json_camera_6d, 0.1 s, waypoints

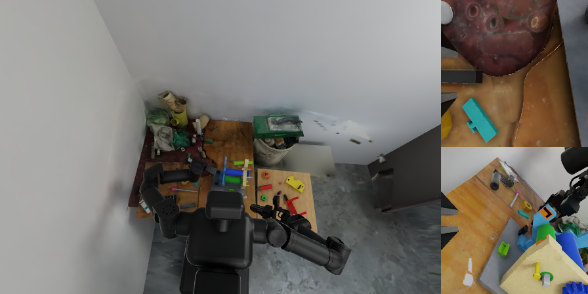R 213 396 1267, -85 -15 50, 52 -27 81, 12. L -183 186 1428, -23 39 89, -27 85 -45, 39. Camera 1424, 2 -47 -88
{"right": {"position": [0.213, 0.396, 1.267], "rotation": [-0.017, -0.950, -0.312, 0.523, -0.274, 0.807], "gripper": 0.012}, "left": {"position": [-0.183, 0.186, 1.428], "rotation": [0.935, 0.343, 0.092, -0.269, 0.853, -0.448], "gripper": 0.039}}

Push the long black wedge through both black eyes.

{"right": {"position": [0.213, 0.397, 1.267], "rotation": [-0.017, -0.950, -0.311, 0.519, -0.274, 0.810], "gripper": 0.012}, "left": {"position": [-0.181, 0.197, 1.443], "rotation": [0.929, 0.360, 0.083, -0.288, 0.846, -0.449], "gripper": 0.038}}
